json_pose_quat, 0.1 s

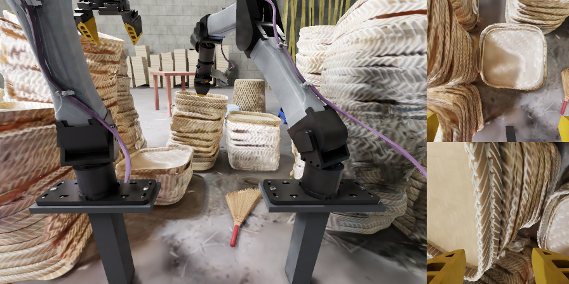R 519 34 392, 48 12 -87, -88 7 -47, 49. L 270 255 552, 46 1 -89, -1 -100 -1, 93. Camera -310 -2 485, 93 -1 -37, -1 -100 1
{"right": {"position": [0.519, 0.034, 0.392], "rotation": [0.220, -0.671, 0.697, -0.127], "gripper": 0.049}, "left": {"position": [0.270, 0.255, 0.552], "rotation": [0.004, -0.972, 0.007, -0.235], "gripper": 0.093}}

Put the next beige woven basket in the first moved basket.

{"right": {"position": [0.527, 0.044, 0.411], "rotation": [0.256, -0.665, 0.688, -0.138]}}
